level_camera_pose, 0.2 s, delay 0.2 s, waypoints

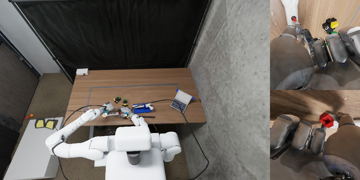R -191 1377 594, -58 81 -4, 6 -1 -100, 26, tips -61 -146 232, -59 -181 233, -30 -144 134, -9 -147 131, 10 -154 123. L -260 1307 589, -19 96 22, 54 -8 84, 4, tips -55 161 218, -56 175 221, -30 153 127, -9 155 123, 10 161 115. Camera 1392, -1 84 54, 100 1 0
R452844399442581496506499400026t500500500i500500500m500500500r500500500l500500500 L435827397481596522554492584004t500500500i500500500m500500500r500500500l500500500

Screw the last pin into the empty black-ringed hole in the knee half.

R452844398442581496506500400000i500501500 L434827398492596527585493552000t500499500
